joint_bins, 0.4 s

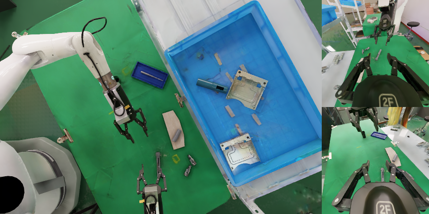R joints 64 -28 -34 62 -56 -79 2, 384 -175 159, 26 79 -55, 95 -32 -2, 59. L joints -77 55 41 -65 64 76 -3, 397 -47 202, 5 -91 -41, -100 -2 -8, 58. Camera 500 -25 1256, 3 5 -100, 91 -41 0

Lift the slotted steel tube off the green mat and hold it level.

132 124 117 123 105 139 129 127 122 144 142 140 150 120 133 127
